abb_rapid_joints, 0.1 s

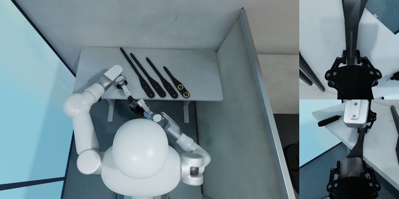R joints 18 23 -53 -102 30 28 -2, 426 97 24, 57 72 -40, 78 -62 -1, 58. L joints -95 20 123 -53 -7 -24 -58, 575 196 17, 13 -4 -99, -58 81 -10, 24. Camera -4 -19 1202, 38 0 -93, 5 -100 2
T_ROB_R: MoveAbsJ [18.2,23.0,-53.0,-101.7,29.9,27.8,-2.4], vmax, fine, tool0;
T_ROB_R: g_MoveTo 57.6;
T_ROB_L: MoveAbsJ [-94.7,20.4,123.3,-53.1,-6.7,-23.8,-58.2], vmax, fine, tool0;
T_ROB_L: g_MoveTo 24.3;

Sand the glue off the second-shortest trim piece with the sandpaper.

T_ROB_R: MoveAbsJ [16.9,24.8,-52.6,-103.5,30.0,27.8,-2.8], vmax, fine, tool0;
T_ROB_R: g_MoveTo 39.9;
T_ROB_L: g_MoveTo 10.8;
